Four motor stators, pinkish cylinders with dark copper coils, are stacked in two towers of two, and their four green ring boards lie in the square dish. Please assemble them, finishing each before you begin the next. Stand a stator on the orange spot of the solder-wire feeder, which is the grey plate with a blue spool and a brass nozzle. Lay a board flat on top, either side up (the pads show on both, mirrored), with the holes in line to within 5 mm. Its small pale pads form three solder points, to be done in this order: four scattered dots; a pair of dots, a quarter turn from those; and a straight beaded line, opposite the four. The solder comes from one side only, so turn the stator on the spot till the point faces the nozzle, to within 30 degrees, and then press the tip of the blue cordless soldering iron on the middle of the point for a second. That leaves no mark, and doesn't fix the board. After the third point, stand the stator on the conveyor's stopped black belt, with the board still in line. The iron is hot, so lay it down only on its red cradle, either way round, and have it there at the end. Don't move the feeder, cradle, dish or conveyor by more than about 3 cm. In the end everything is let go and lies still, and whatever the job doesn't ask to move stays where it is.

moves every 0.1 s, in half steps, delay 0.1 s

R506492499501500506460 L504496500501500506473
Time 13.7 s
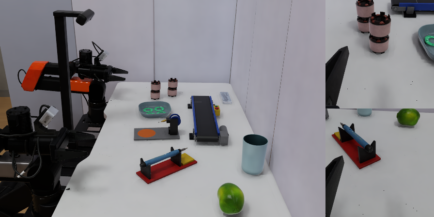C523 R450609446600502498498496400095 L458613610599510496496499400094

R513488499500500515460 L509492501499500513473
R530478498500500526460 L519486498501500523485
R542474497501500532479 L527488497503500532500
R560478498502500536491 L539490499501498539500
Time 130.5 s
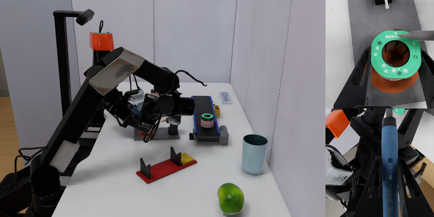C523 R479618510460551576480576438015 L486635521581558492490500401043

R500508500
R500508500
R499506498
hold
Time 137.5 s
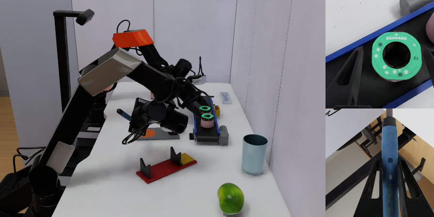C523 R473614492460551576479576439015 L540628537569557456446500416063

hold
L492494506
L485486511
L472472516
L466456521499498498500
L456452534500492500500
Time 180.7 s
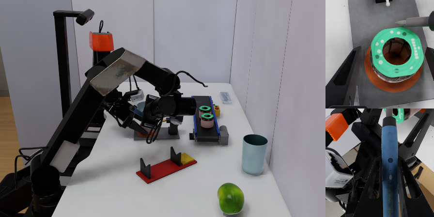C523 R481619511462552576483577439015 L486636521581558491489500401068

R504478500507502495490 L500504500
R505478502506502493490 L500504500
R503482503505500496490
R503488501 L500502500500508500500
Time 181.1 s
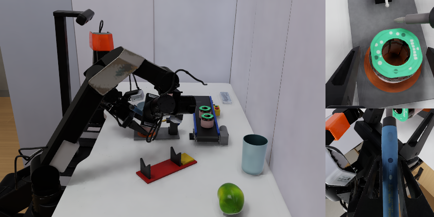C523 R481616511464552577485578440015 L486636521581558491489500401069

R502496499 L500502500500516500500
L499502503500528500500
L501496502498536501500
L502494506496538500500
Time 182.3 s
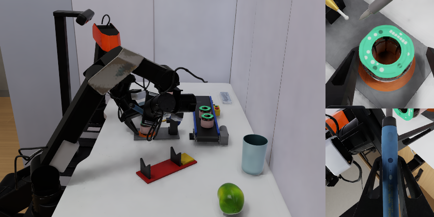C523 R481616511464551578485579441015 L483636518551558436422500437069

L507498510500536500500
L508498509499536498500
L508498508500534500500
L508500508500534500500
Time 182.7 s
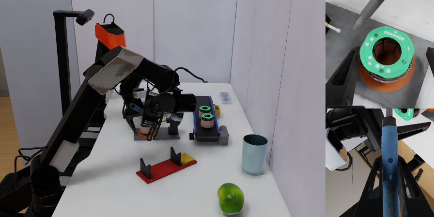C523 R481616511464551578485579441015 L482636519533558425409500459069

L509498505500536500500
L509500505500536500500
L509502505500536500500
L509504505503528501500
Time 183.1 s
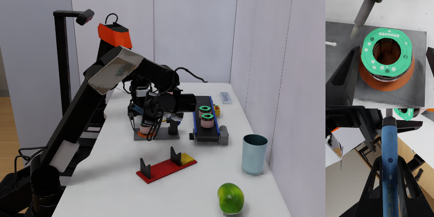C523 R481616511464551578485579441015 L481635519508557418400501490069

L510504502503518501500
L507504501500508500488
L505504502500502500488
L501504502501500502493
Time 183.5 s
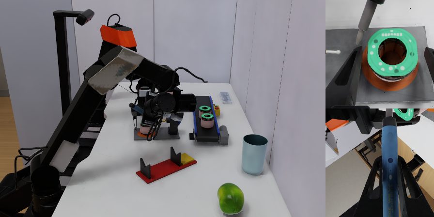C523 R481616511464551578485579441015 L482636519502558418400501498062

hold
hold
hold
L501500502500500500477
L501500502500500500477
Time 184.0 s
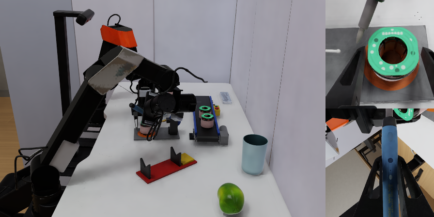C523 R481616511464551578485579441015 L482636519502558418400500498048

L500500500500500500488
L500500500500500500493
L500500500500500500493
L500500500500500500493
R492494486 L500496500
R482486473499500498490 L500492500
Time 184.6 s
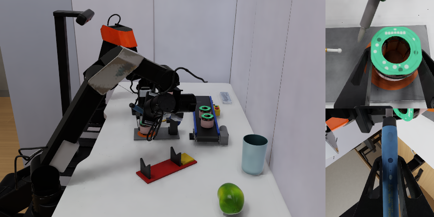C523 R481616510463551578485579441015 L482636519502558418400500498043

R472486455 L500488500
R467488447 L500486500
R476496464 L500478500
R490500487 L501472497
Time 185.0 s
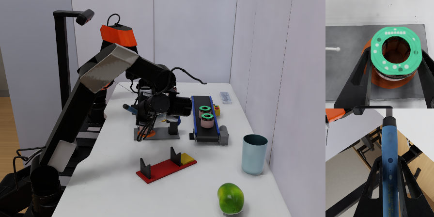C523 R476613502464551578485579441015 L482636520500559420400498498043

R497502497 L505470496497492497490
L507472495496484495490
L505478496498472494490
L499484494496466495490
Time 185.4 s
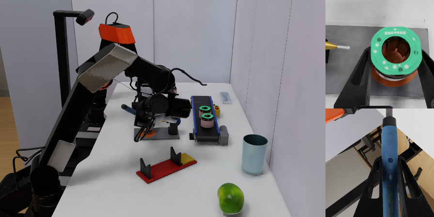C523 R476613502464552578485579441015 L484633520511560420401499485043

L495486493496464495490
L493486494497464497490
L493486494497464497490
L494482492496464495490
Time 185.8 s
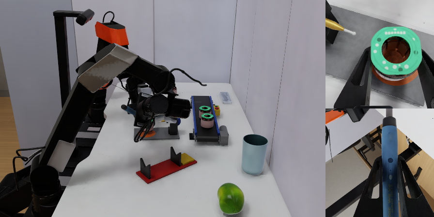C523 R476613502464552578485579440015 L485633521533560427409499458043

L494484492496464495490
L493486490496464495490
L494486492497464497490
L493488490497464497490
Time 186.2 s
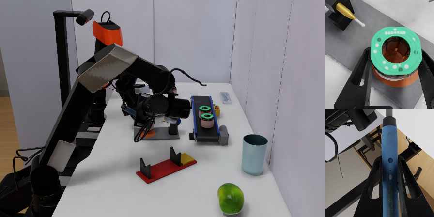C523 R476613502464552578485579440015 L485633521551560438423500436043

L495490489497462497490
L495492489497464497490
L495494489499464498490
L496494491499462498490
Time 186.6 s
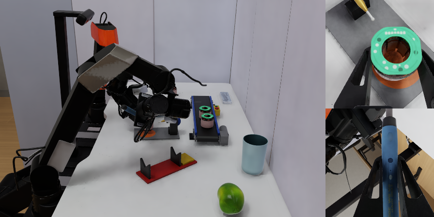C523 R476613502464552578485579440015 L486632522569559458447501415043

L497492488497462499490
L497494488499464498490
L497496488499464498490
L496496491499462498490
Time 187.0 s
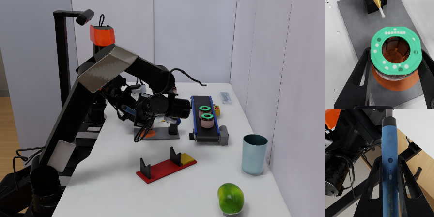C523 R476613502464552578485579440015 L486632522577559476470500405043

L498500490501470497490
L498502490501480497490
L499510492499490498490
L499514494
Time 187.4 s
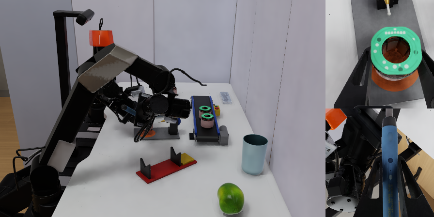C523 R476613502464552578485579440015 L486633522580559492489501401043

R505506513498500505490 L500512496
R509510522498500510490 L499506498
R513512525498500510490 L499502498
R513510521498500510490 L499500498
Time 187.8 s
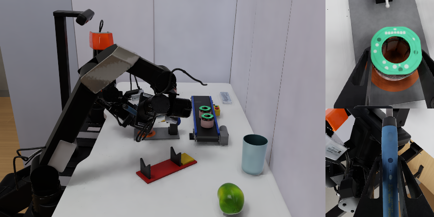C523 R477615504462552577481577439015 L486636521580559492489501401043

R508506514
R505504513 L501498497
R506504515
R507506517 L499500498
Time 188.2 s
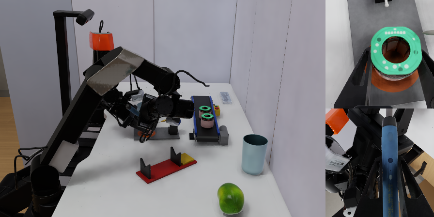C523 R478616507461551576480576438015 L486636521580559492489501401043

R507506517 L499500498
R505504513 L499500498
R503502507
R503500503
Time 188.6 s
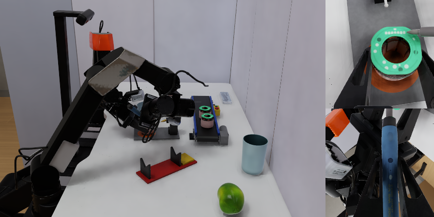C523 R479617509460551576480576438015 L486636521581559491489500401043

hold
hold
R503498503
hold
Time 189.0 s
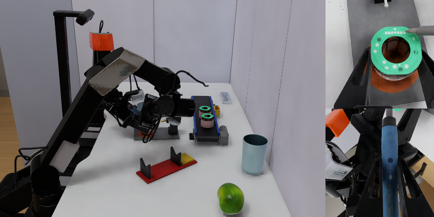C523 R479617509461551576480576439015 L486636521581558491490500401043

hold
hold
hold
R498504505
R497508508
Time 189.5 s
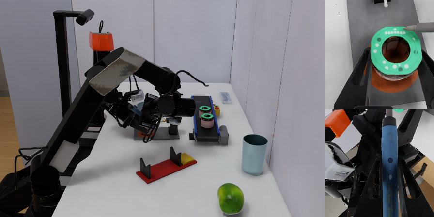C523 R479617509461551577480576439015 L486636521581558491490500401043

R496510506
R496512502
R497510499
R497510499
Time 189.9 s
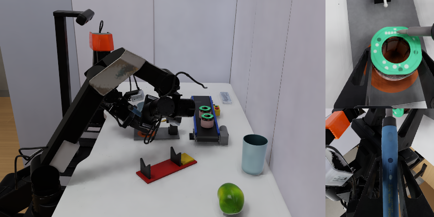C523 R479618510461551577480577439015 L486636521581558491490500401043

R497506499
R497506499
R497506499
R497506499
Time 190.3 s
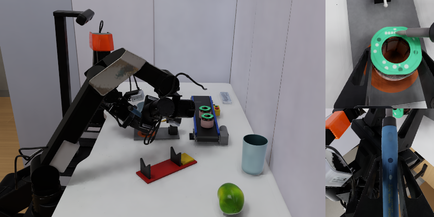C523 R479619510461550577480577440015 L486636521581558491490500401043

R497504499
R497504499
R497504499
R497504499
R497504499
R499504498
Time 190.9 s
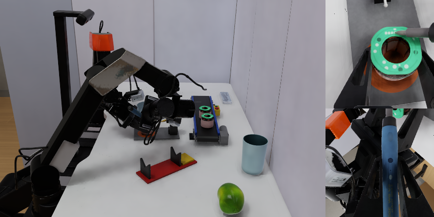C523 R479619510461550577480577440015 L486636521581558491490500401043

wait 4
R503500501499500498490
R507496501500500496490
R510490502501500493490
R512486503503500492490
R512478502504500490490
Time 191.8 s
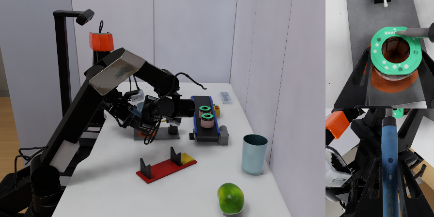C523 R479619510461551577481577439015 L486636521581558491490500401043

R510470502506502489490
R501466493507502491490 L500496500
R494462481508500492490 L500494500
R486470456504500498490 L501488502
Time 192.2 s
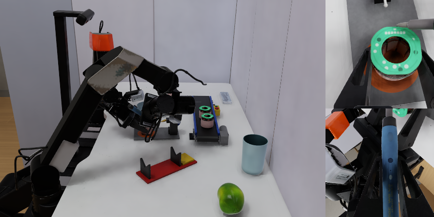C523 R479616509462552576483577439015 L486636521581558491490500401043

R480480439502502504490 L501482502
R485484450 L502480499
R481486450502504504490 L504464509497502499490
R476488443502502504490 L506450519499504498490
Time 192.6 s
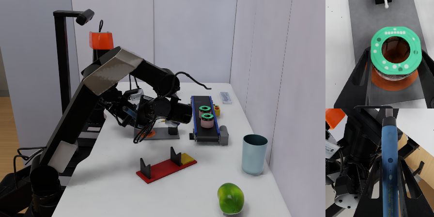C523 R475615499460552576482577438015 L485634521580559492489501401043

R483488449 L507450521
R494488476 L518450536496504500490
R502488495 L528456555498508501490
R503490501504502494490 L528462551
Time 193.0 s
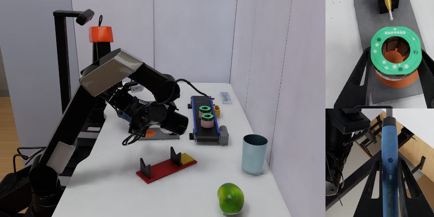C523 R472615492459551576478575438015 L486627526579560487481503402043

R503490503504502494490 L542466547492500497490
R503490503 L556476544495506498490
R503488503504502494490 L568480558497504497490
R503492501 L549482544
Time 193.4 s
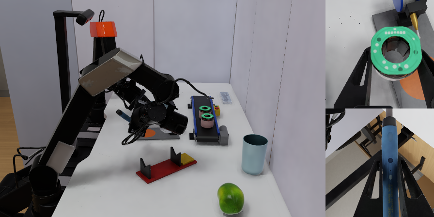C523 R472614492459551576479575438015 L494625534578560482476502403043

R503496501 L550484540495498498490
L558490538497506499490
L575490553497504499490
L558490545
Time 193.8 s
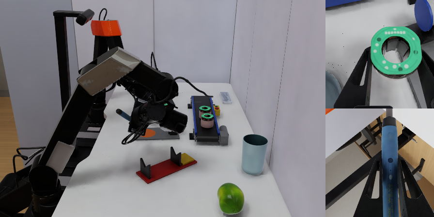C523 R472614492460551576480576439015 L503624540577560477471501404043

L557490543498498496490
L565492540498504496490
L577492548497504497490
L558496540
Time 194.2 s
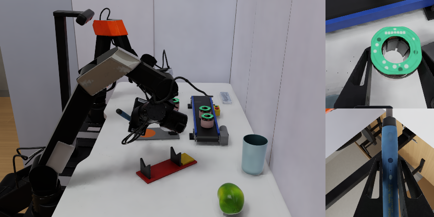C523 R472614492460551576480576439015 L512623545576559474467500406043

L561494535499500498490
L569494529499506498490
L583494536499504498490
L562498532
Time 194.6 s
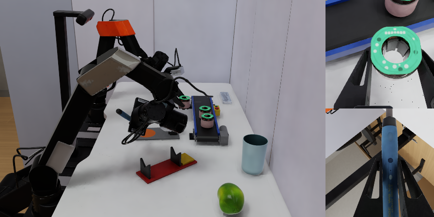C523 R472614492460551576480576439015 L523623550575559469462500407043

L561502526502502499490
L560504518500506500490
L562502519499504498490
L545504520
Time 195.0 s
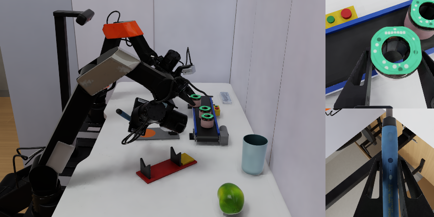C523 R472614492460551576480576439015 L535623553574559466458500409043

L532512515
L526516511500500500490
L525516509499502498490
L521510508
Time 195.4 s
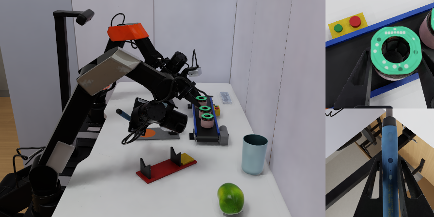C523 R472614492460551576480576439015 L539626554573559465457500410043

L514508507
L509508507
L507510506
L505506507
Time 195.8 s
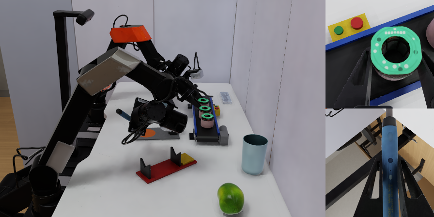C523 R472614492460551576480576439015 L540629555573559465457500410043

L505506507
L505508507
L505508507
L504504505
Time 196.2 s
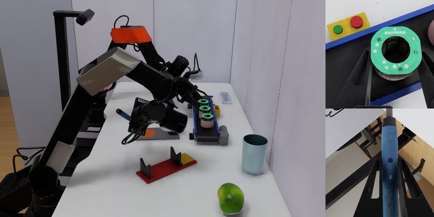C523 R472614492460551576480576439015 L540629554574558465457500410043

L502502506
L503502507
L503502507
L502502506
L502502506
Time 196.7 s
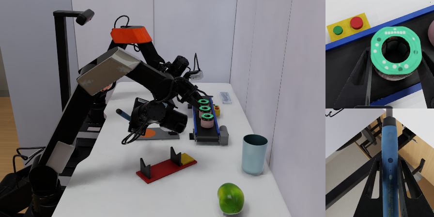C523 R472614492460551576480576439015 L540629554574557465457500410043

L502502506
L502502506
hold
hold
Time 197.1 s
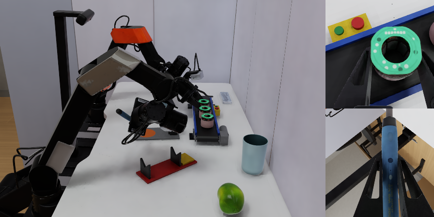C523 R472614492460551576480576439015 L541629555574557465457499410043

hold
L501500502500500500521
L501500502501500502521
L500500500500500500515
L498500496
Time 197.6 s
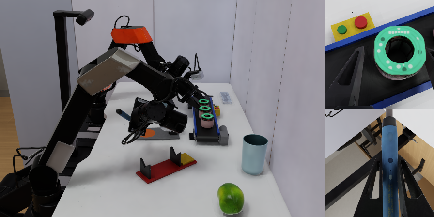C523 R472614492460551576480576439015 L541629556574558465458500409062

L498500494
L498500496
hold
L490492502
L481484506
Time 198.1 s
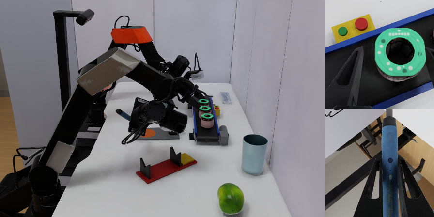C523 R472614492460551576480576439015 L541629556574557465458500409063

L471472513
L464458518500498500500
L459458532501492502500
L455458543501488502500
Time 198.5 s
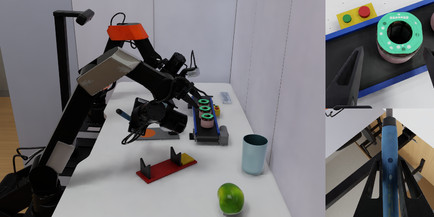C523 R472614492460551576480576439015 L535626560573560468459501409063

L460472558499484503500
L464480568500482504500
L471488571502482504500
L474492572500482504500
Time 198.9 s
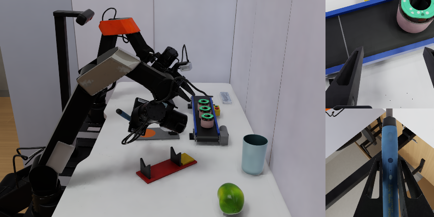C523 R472614492460551576480576439015 L528624570574563476469501405063

L473496575501482506500
L474500576501480506500
L476498576500480504500
L475500578501480506500
